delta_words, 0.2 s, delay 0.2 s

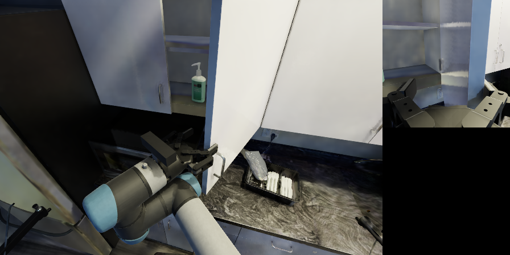R 32 321 354, 71 0 70, 70 0 -71, 85. Camera 992, 0 62 79, 100 0 0

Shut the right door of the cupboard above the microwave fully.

R left 22 up 1 away 17 ccw 2 open 1
